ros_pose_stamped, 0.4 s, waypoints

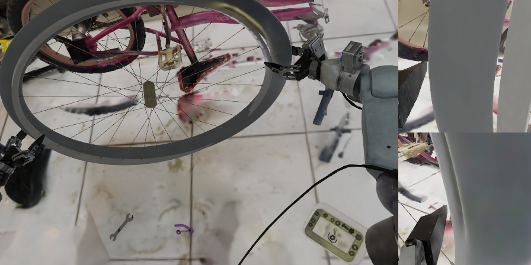R 717 -276 373, 59 75 -30, 78 -63 -6, 67. L 526 449 317, 83 -56 6, -55 -79 25, 90. Camera 159 -208 1068, 42 17 -89, 6 -99 -16
right_pose: {position: {x: 0.7174, y: -0.2762, z: 0.3730}, orientation: {x: -0.735, y: -0.331, z: -0.523, w: 0.275}}
right_gripper: {position: 0.0672}
left_pose: {position: {x: 0.5263, y: 0.4488, z: 0.3166}, orientation: {x: 0.677, y: -0.115, z: 0.663, w: 0.299}}
left_gripper: {position: 0.0896}

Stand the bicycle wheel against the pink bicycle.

right_pose: {position: {x: 0.7229, y: -0.2786, z: 0.3693}, orientation: {x: -0.737, y: -0.333, z: -0.525, w: 0.266}}
right_gripper: {position: 0.0262}
left_pose: {position: {x: 0.5343, y: 0.4497, z: 0.3185}, orientation: {x: 0.674, y: -0.113, z: 0.667, w: 0.297}}
left_gripper: {position: 0.0498}
